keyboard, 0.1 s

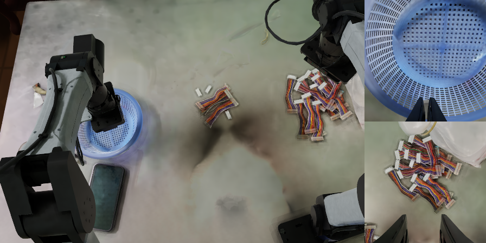R 221 671 357, 18 97 16, 69 -1 -72, 31. L -249 780 309, 0 100 0, -32 0 95, 6. Camera 864, -10 93 36, 99 11 0

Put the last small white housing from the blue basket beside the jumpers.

L> d4 f1 x4
